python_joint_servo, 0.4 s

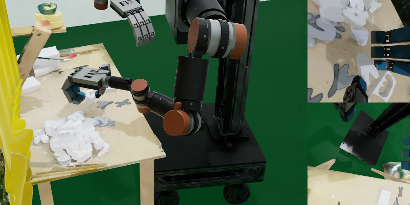R joints 159 -68 7 82 -29 59 -87, 281 -170 148, -5 -13 -99, -9 -99 13, 139, tips -101 -33 150, -163 -199 128, -133 -217 127, -103 -233 125. L joints -102 -64 -43 103 -134 17 -70, 528 212 39, 4 0 -100, 100 -1 4, 23, tips -100 65 136, -96 110 133, -63 114 122, -35 125 114. Torso joints 440. Base. Camera 475 1849 1107, -11 -82 -56, -99 13 0
right.servo_j([2.769, -1.179, 0.119, 1.428, -0.514, 1.036, -1.511])
right.gripper.move(0.139)
right.move_thumb(-0.101, -0.033, 0.150)
right.move_index(-0.163, -0.199, 0.128)
right.move_middle(-0.133, -0.217, 0.127)
right.move_ring(-0.103, -0.233, 0.125)
left.servo_j([-1.782, -1.114, -0.743, 1.790, -2.333, 0.301, -1.227])
left.gripper.move(0.023)
left.move_thumb(-0.100, 0.065, 0.136)
left.move_index(-0.096, 0.110, 0.133)
left.move_middle(-0.063, 0.114, 0.122)
left.move_ring(-0.035, 0.125, 0.114)
torso.move(0.440)
base.move(0.000, 0.000, 0.000)

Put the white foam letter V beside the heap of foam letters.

right.gripper.move(0.142)
right.move_thumb(-0.102, -0.034, 0.149)
right.move_middle(-0.133, -0.216, 0.127)
right.move_ring(-0.103, -0.233, 0.126)
left.servo_j([-1.808, -1.246, -0.869, 1.645, -2.273, 0.311, -1.194])
left.gripper.move(0.022)
left.move_thumb(-0.100, 0.066, 0.135)
left.move_index(-0.096, 0.110, 0.132)
left.move_middle(-0.062, 0.113, 0.122)
base.move(0.000, 0.000, 0.002)
